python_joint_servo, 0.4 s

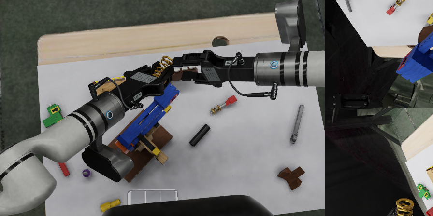R joints 20 81 -109 -94 111 53 37, 345 -51 356, 24 86 -46, -34 -37 -86, 41. L joints -15 -98 124 120 148 43 -42, 355 -9 335, 54 -68 -50, 47 73 -50, 26. Camera 147 14 1018, 19 -2 -98, -11 -99 0
right.servo_j([0.341, 1.415, -1.901, -1.635, 1.939, 0.926, 0.644])
right.gripper.move(0.041)
left.servo_j([-0.261, -1.704, 2.170, 2.097, 2.588, 0.748, -0.738])
left.gripper.move(0.026)

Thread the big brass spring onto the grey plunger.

right.servo_j([0.410, 1.472, -1.918, -1.526, 1.930, 0.928, 0.609])
left.gripper.move(0.000)
